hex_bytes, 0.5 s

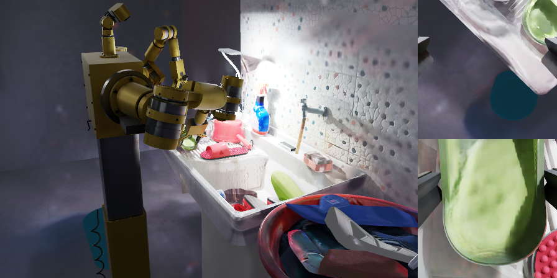R -101 659 1750, -24 71 66, 93 -1 36, 78. L -144 514 2004, 14 99 -5, -39 1 -92, 88. Camera 881, 0 34 94, 100 0 0

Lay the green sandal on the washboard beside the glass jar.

7187DB9158077FE80397980080080080080080002F
